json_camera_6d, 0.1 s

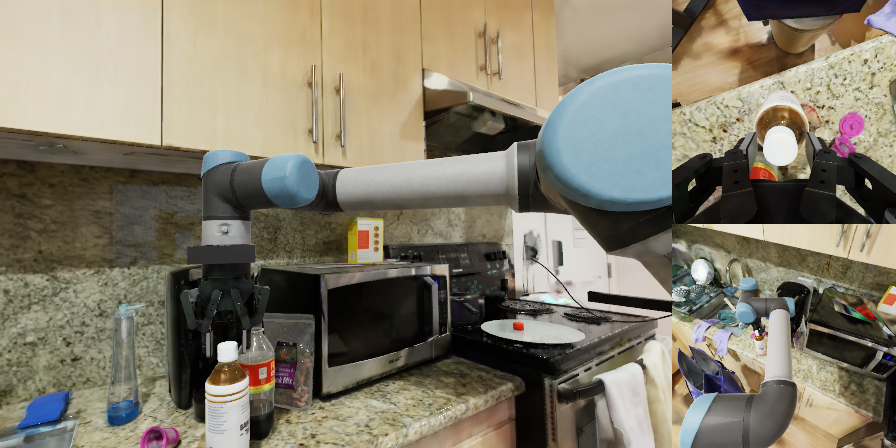R -173 189 538, 2 100 -5, -97 1 -23, 44. Camera 296, -2 -100 5
{"arm": {"position": [-0.173, 0.189, 0.538], "rotation": [0.228, -0.054, -0.972, -0.974, 0.007, -0.228], "gripper": 0.044}}

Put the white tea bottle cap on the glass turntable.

{"arm": {"position": [-0.172, 0.188, 0.538], "rotation": [0.227, -0.052, -0.972, -0.974, 0.007, -0.228], "gripper": 0.044}}
